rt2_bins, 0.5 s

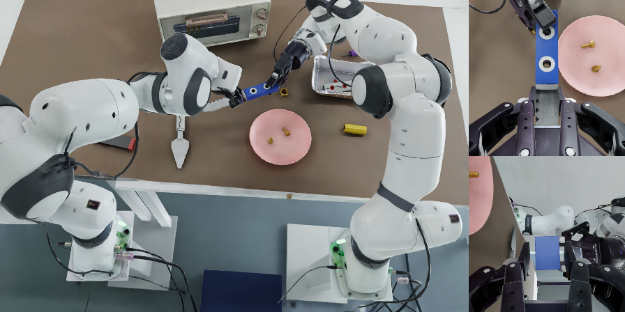R 422 -84 129, -85 52 -2, 0 4 100, 40. L 380 5 133, 20 -44 -87, -91 -41 -1, 30. Camera -223 -1 1111, 38 1 -92, 7 -100 2

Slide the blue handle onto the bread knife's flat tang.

0 138 122 128 128 128 128 137 128 129 128 128 128 128 255
